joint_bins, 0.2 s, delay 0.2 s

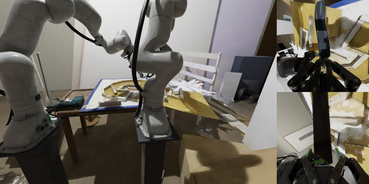R joints -29 19 4 -121 50 96 -31, 485 -313 180, -5 88 -48, -36 -46 -81, 88. L joints -45 28 -6 -97 -23 140 148, 438 -295 206, -4 -42 -91, 2 91 -42, 14. Camera -579 -153 414, 93 -12 -36, -13 -99 0

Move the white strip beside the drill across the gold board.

130 103 123 105 107 153 127 219 127 122 132 122 130 129 122 0
